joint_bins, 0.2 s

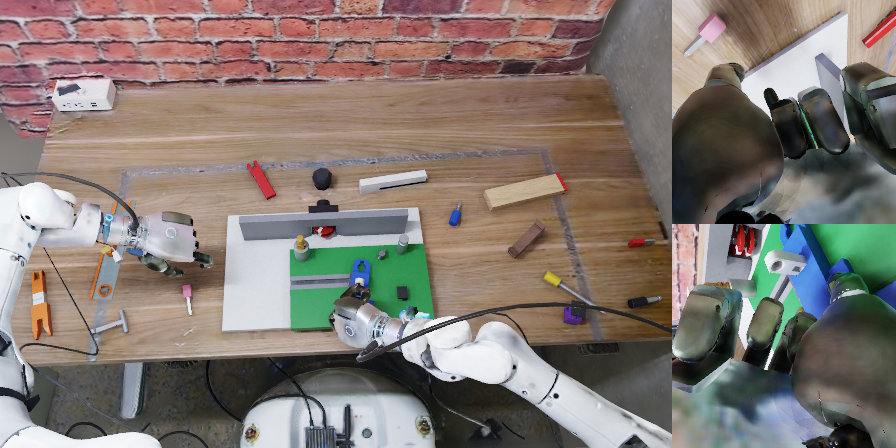R joints -58 -53 -32 -136 -105 36 14, 396 -43 56, 49 -8 -87, -17 -99 -1, 33, tips 41 -140 240, 42 -185 242, 32 -140 150, 53 -143 142, 67 -149 120. L joints 8 63 49 -73 95 -74 43, 476 293 102, -2 -7 -100, 31 -95 6, 31, tips -7 146 238, -7 189 237, 4 149 142, 22 154 132, 41 162 118. Camera 0 22 1123, 48 -2 -88, -5 -100 0

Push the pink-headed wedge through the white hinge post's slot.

128 128 128 128 128 128 128 0 128 128 128 128 128 128 128 128 128 128 128 128 128 128 128 116 131 151 129 138 138 144 83 128 128 128 128 128 128 128 128 128 128 128 128 128 128 128
